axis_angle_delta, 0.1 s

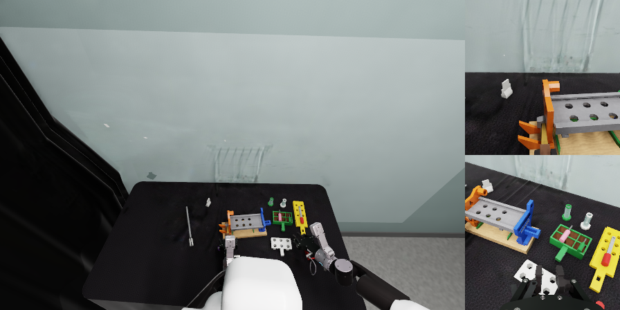R 417 -238 177, 75 46 -47, 52 -85 0, 18. L 436 84 76, 93 10 -34, 10 -99 -1, 14. Camera -79 65 1197, 70 2 -71, 5 -100 3

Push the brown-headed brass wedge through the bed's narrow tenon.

right position: 0.0 0.0 0.0; gripper: 1.7
left position: 0.9 0.0 0.0; rotation: -0.25 0.91 0.32 0.1; gripper: 0.0
